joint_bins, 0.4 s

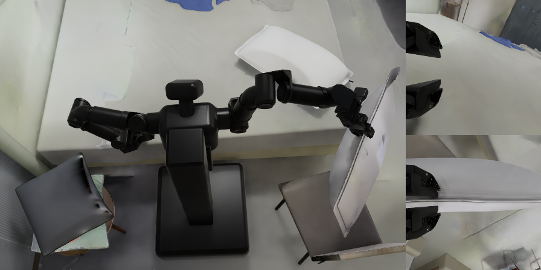R joints -17 -170 94 -101 -101 20 32, -109 -771 493, -6 -53 -84, -49 -72 49, 17. L joints 51 105 -31 -141 17 19 69, 243 312 103, 87 -14 -47, -48 -36 -80, 45. Camera -817 -131 1953, 46 4 -89, -3 -100 -6

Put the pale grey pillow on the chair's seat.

131 131 131 126 114 141 115 1 128 128 128 128 128 128 128 141
